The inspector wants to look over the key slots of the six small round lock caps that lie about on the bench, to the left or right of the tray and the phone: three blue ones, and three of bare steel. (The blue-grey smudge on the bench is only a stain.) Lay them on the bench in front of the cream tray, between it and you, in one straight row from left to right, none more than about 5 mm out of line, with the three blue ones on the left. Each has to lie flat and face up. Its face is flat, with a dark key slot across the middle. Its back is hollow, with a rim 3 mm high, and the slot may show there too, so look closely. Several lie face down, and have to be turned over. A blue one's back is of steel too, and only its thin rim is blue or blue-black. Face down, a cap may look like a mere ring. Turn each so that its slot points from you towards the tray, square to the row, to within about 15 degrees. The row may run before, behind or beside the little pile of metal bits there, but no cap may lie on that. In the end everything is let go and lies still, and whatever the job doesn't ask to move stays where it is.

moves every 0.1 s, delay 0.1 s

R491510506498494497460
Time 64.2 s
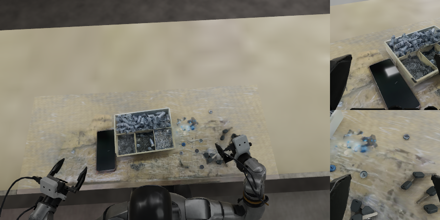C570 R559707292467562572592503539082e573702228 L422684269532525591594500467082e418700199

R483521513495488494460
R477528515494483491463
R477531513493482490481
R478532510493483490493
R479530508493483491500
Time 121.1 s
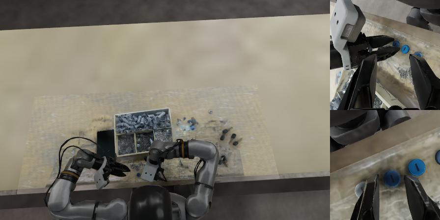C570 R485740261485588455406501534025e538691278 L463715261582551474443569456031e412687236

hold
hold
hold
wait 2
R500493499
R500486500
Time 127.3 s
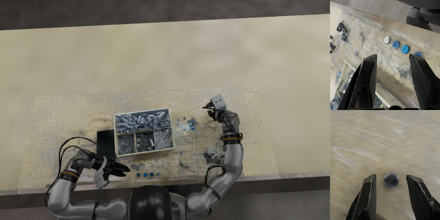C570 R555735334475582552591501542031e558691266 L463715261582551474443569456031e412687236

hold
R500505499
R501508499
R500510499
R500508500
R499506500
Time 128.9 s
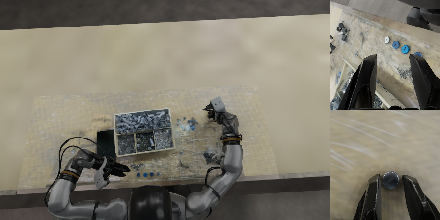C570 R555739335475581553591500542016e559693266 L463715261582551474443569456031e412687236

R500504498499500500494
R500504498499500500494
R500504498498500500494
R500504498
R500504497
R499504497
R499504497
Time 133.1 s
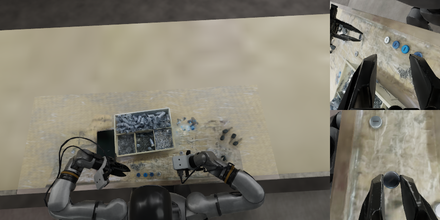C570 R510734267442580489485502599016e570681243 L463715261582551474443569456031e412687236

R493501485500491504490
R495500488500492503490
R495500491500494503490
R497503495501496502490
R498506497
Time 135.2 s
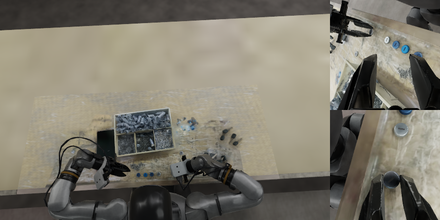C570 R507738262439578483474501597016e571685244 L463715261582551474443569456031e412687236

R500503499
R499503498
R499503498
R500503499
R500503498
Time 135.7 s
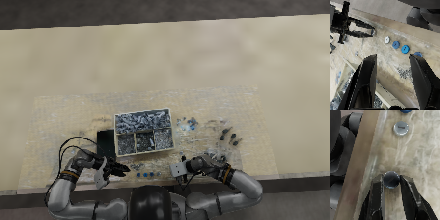C570 R507739262439578483474501597016e571685244 L463715261582551474443569456031e412687236

R499502499499500500514
R499501499500500500509
R499500499500501500506
R500501500
hold
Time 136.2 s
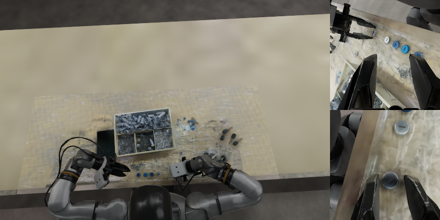C570 R507739262440578484475501597025e571685245 L463715261582551474443569456031e412687236

hold
hold
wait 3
R500495500
R500491500
R501493500500492499500
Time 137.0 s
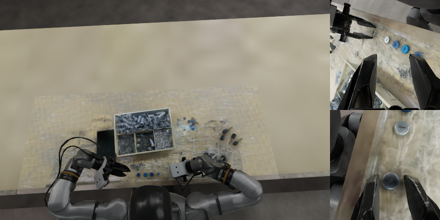C570 R507738262439578484475501597025e570686246 L463715261582551474443569456031e412687236

R501497499501483498500
R502500501503479497500
R503500503504478497500
R503500503504478497500
R503501503504478497500
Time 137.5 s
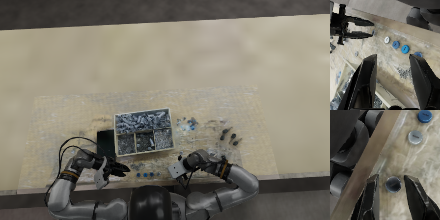C570 R506737260449579467447500585025e569689251 L463715261582551474443569456031e412687236

R504501503503478496500
R504502502503478496500
R504502502503478497500
R504502502503479497500
R503501503504478497500
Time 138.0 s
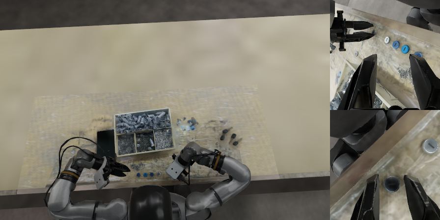C570 R507738260465582455421501562025e565694259 L463715261582551474443569456031e412687236

R503501503504478497500
R503504503503486498500
R503507503502494499500
R502505503e499493502
R500502502e498490502
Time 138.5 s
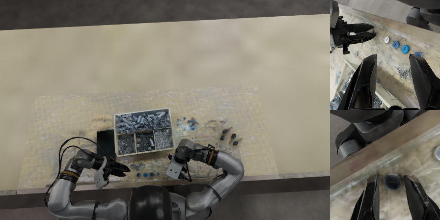C570 R508740261477584452411501545025e561695263 L463715261582551474443569456031e412687236

R500501501
hold
hold
R501501501499501499484
R501501500499501499484e499495501
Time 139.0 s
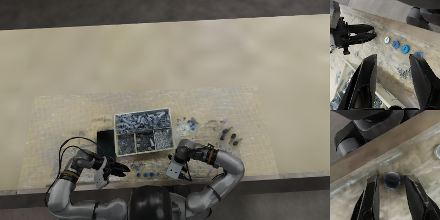C570 R507740261476585452411500545022e561693264 L463715261582551474443569456031e412687236

R502501500499500499491e499495501
R502501500500500499493
R502501500500500499493
R502501500500500499493
hold
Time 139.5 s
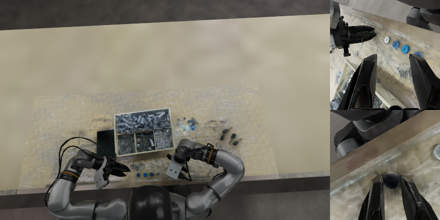C570 R507740261476585452411500545017e561692263 L463715261582551474443569456031e412687236

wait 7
R502499500
R501497500
R501497500499509500490
R500497501499518501490
R498497501499523503490
R496496501499523503490
R496496502499523503490
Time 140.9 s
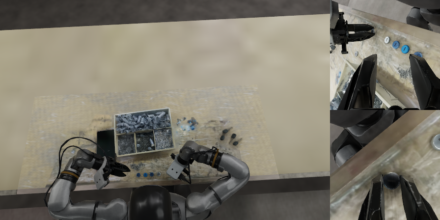C570 R508739261465583458425502566017e565690259 L463715261582551474443569456031e412687236

R496497502499523503490
R496498502499523503490
R496497501499523503490
R497497501499524503490
R497498501499524503490
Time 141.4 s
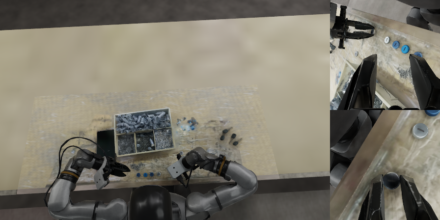C570 R507739261449581472453501588017e568686251 L463715261582551474443569456031e412687236

R497499501499523503490
R497499501499523503490
R498500500499515502490
R498501499499507501490
R499502500
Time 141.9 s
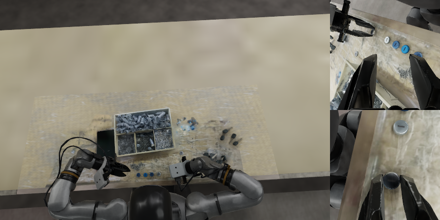C570 R507739262441580486479501598017e570683245 L463715261582551474443569456031e412687236

hold
hold
R500501501
R500501500500500501514
R500501501500500500509
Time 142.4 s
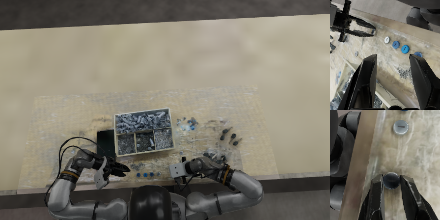C570 R506739261441579486479502598019e570683245 L463715261582551474443569456031e412687236

R500500501501500500505
hold
hold
hold
hold
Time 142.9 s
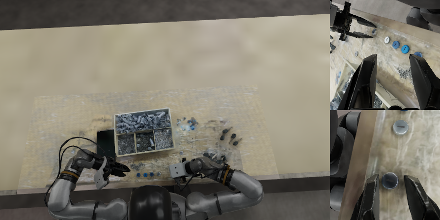C570 R507739261441579486479501598025e570682244 L463715261582551474443569456031e412687236

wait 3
R500493500
R500486500
R504481511499505498506
R509480522498510495506
R512483526498512495500
R514490528498513494500
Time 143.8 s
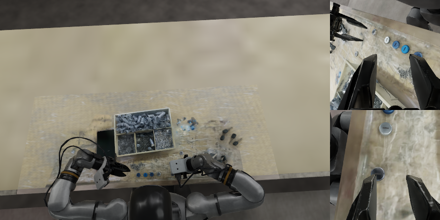C570 R509732268444583492487501599030e570680244 L463715261582551474443569456031e412687236

R514496528499513494500
R513498527499512495500
R509499518499508497500
R506501515500507497500
R505502514500508497500
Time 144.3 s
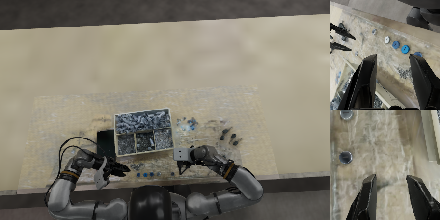C570 R514732276449586498502503600030e569680246 L463715261582551474443569456031e412687236

R505502514500509497500
R505502512500508497500
R504501511500506498500
R502500508501504499500
R502501507501506498500
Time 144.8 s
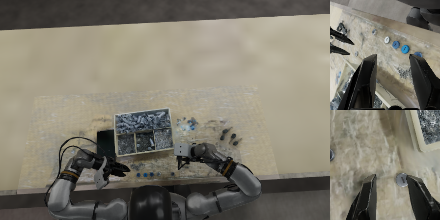C570 R516734281454589503512503599030e568681248 L463715261582551474443569456031e412687236

R502502507500509497500
R502503507500511496500
R501502506500508497500
R500500504500504499500
R499498502
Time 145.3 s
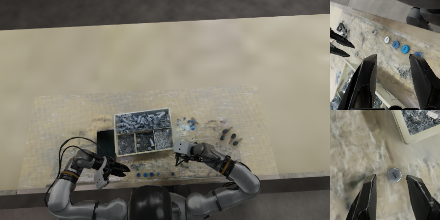C570 R518735283459591508523502597030e568681250 L463715261582551474443569456031e412687236

R498497503
R498497503
R499497503
R499498502
R499499501
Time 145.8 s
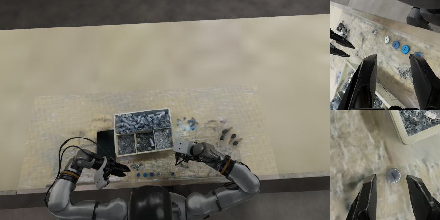C570 R518735283459591509524502597030e568681250 L463715261582551474443569456031e412687236

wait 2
R499504501
R500507501
R501510501
R502510501
R501508500
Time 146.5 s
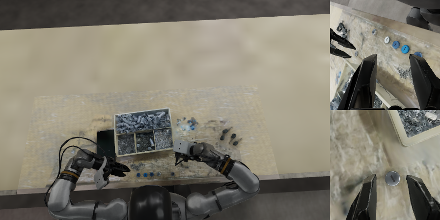C570 R517737284458590509524502597030e568682251 L463715261582551474443569456031e412687236

R501508500
R501509499
R501507499
R502505500
R502503499
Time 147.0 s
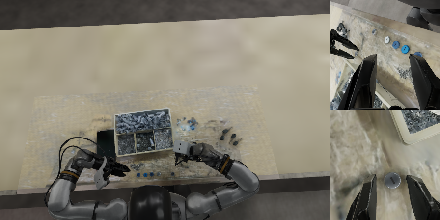C570 R517739284458590509524501597030e568683251 L463715261582551474443569456031e412687236

R501503499
R501503499
R501503498500500499479
R501502499500500499479
R500501499500500499488
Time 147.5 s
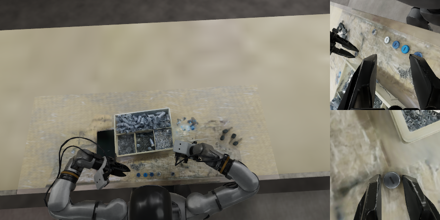C570 R517740284459590510524501597017e568683251 L463715261582551474443569456031e412687236

R501501499499500500493
R501501499499500500493
R500501499500500500493
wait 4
R501494500
R501487499
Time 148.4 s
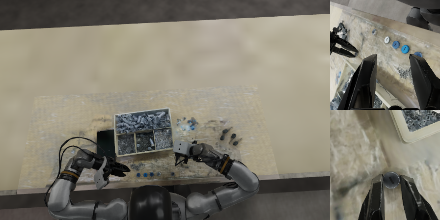C570 R517740284459591510524501597016e568683251 L463715261582551474443569456031e412687236

R495482493499492500490
R487481487500484501490
R484485483501479501490
R483487482502478501490
R482489482502477501490
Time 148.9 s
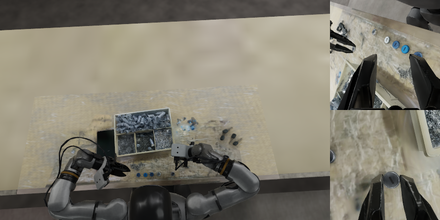C570 R514734278458591499505503600016e567681252 L463715261582551474443569456031e412687236

R482491482502477501490
R483494482502477501490
R484495483502477501490
R485497484502477501490
R487498486502477501490
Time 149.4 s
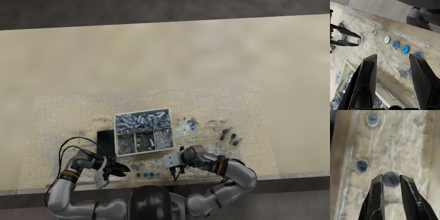C570 R507732269460590485471503596016e565682256 L463715261582551474443569456031e412687236

R488500487501477501490
R489501488501477501490
R491501490501478501490
R492502492502478501490
R493502494502478501490e490512514
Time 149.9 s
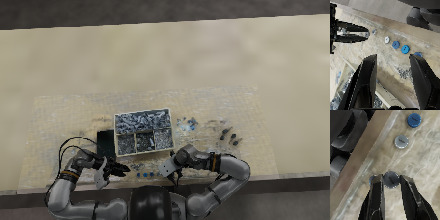C570 R503733264465590472443503582016e562684262 L463715261582551474443569456031e412687236

R494502495502478500490e489512514
R494501498502478501490
R495500499503478501490
R497501500502478501490
R498501500501478501490
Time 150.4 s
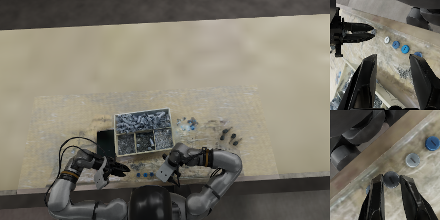C570 R500735261476589462419503559016e557689267 L463715261582551474443569456031e412687236

R499503501501485501490
R500505502502493501490
R500506501e498496501
R499506501e498494501
R499503501
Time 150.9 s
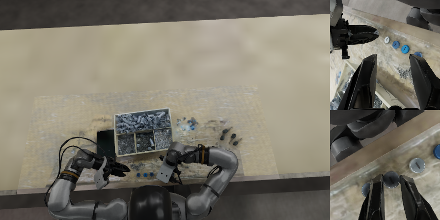C570 R500737261481590460411502545016e555691269 L463715261582551474443569456031e412687236

hold
R498498501
R498497501
R498497501
R499498500
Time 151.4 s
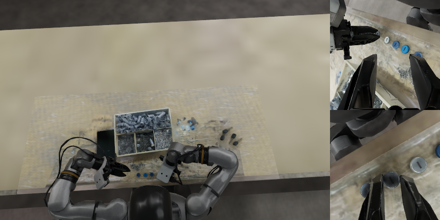C570 R500738261481590460411502545016e555690269 L463715261582551474443569456031e412687236

hold
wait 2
R499502500
R498505499
R499506499
R501506499
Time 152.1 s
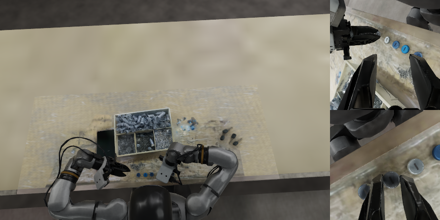C570 R500738261480590460411500545016e554690270 L463715261582551474443569456031e412687236

R501505500
R501504500
R501503499
R501503499e498496501
R501503499499499499514e498495501
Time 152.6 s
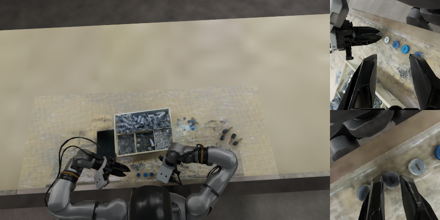C570 R500739261480590461411500545016e554690270 L463715261582551474443569456031e412687236

R501502499499500499509
R500501499499500499505
hold
hold
hold
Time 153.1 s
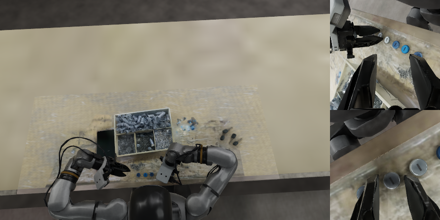C570 R500740261481590460411501545025e554689270 L463715261582551474443569456031e412687236

hold
hold
hold
hold
R500493500
R500486500
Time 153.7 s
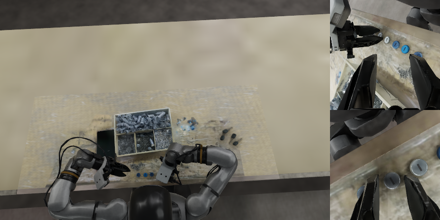C570 R500739261482590460410502544025e555688269 L463715261582551474443569456031e412687236

R501476501500502507506
R501469502500504513506
R501467502500505517500
R499468501500504518500
R499471502500504519500
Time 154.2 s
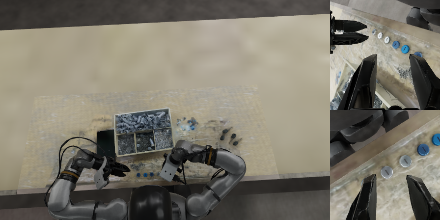C570 R500729262467587463415489551030e560685264 L463715261582551474443569456031e412687236

R498473503501504519500
R498475504501504519500
R498477504501505519500
R499485502501503513500
R499492501501501506500
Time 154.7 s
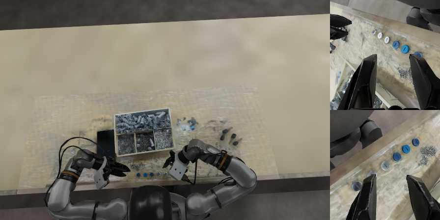C570 R500718264441574467426466558030e566683254 L463715261582551474443569456031e412687236

R499497500
hold
hold
hold
hold
hold
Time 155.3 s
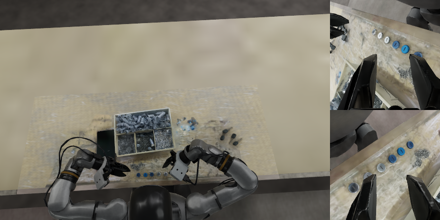C570 R500717264440573467426465557030e567683253 L463715261582551474443569456031e412687236

hold
hold
hold
hold
hold
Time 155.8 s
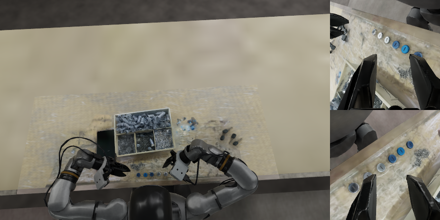C570 R500717264440573467426465557031e567683253 L463715261582551474443569456031e412687236

hold
hold
hold
hold
hold
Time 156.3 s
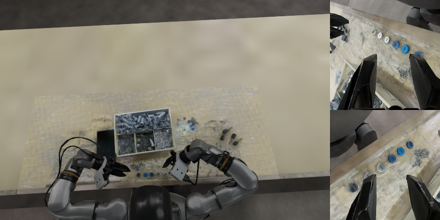C570 R500717264440573467426465557031e567683253 L463715261582551474443569456031e412687236

done
